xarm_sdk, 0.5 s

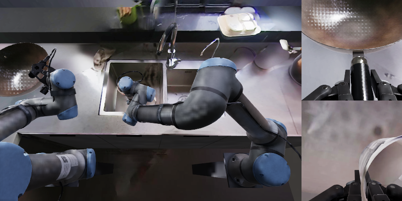R 419 100 76, 4 -14 -99, 25 -96 15, 8. L 406 537 392, 33 68 -65, 90 -43 0, 33. Camera 1 3 1085, 40 1 -92, 0 -100 -1
right.set_servo_cartesian([418.7, 99.7, 76.2, 171.6, 0.0, 14.9])
right.set_gripper_position(73)
left.set_servo_cartesian([406.0, 536.8, 391.7, 179.8, -49.3, 64.6])
left.set_gripper_position(318)

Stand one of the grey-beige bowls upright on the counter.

right.set_servo_cartesian([410.6, 98.2, 136.5, 171.6, 0.0, 14.8])
right.set_gripper_position(0)
left.set_servo_cartesian([405.9, 536.8, 391.7, 179.8, -49.3, 64.6])
left.set_gripper_position(3)
